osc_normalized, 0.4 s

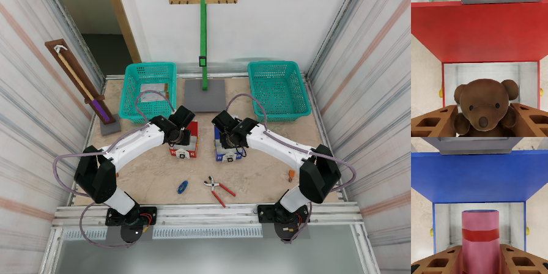R 275 -102 122, 41 2 -91, 9 -100 1, 26. L 296 109 118, 41 -4 -91, -12 -99 -1, 40. Camera -172 -3 950, 49 0 -87, -1 -100 -1

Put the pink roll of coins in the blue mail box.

[-0.015, 0.005, -0.173, 0.006, -0.058, 0.004, 0.55, -0.004, -0.048, -0.143, -0.002, -0.059, 0.000, 0.25]
